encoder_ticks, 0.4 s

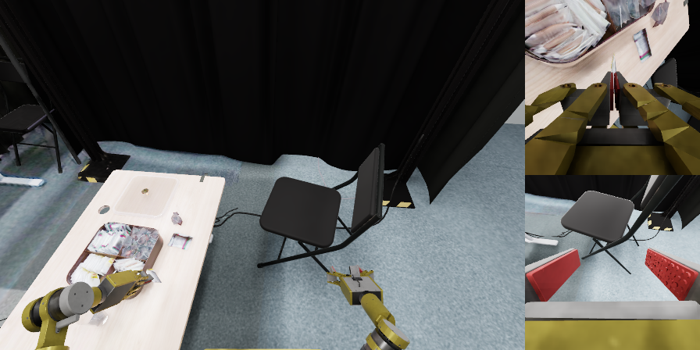R joints -119 96 -122 94 -59 -40 -127, 430 -291 64, 71 -1 -70, 2 -100 4, 83. L joints -67 -113 85 -119 -1 66 -29, 381 386 92, 52 -17 -84, 60 -62 50, 1. Torso joints 287. Base. Camera 60 -2 940, 69 0 -73, 0 -100 0
697,3140,660,3121,1378,1598,607,83,1281,766,3012,694,2042,2795,1716,1,287,0,0,2048

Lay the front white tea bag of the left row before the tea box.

699,3143,666,3108,1370,1606,617,83,1300,831,3040,791,2016,2683,1662,0,287,0,0,2048
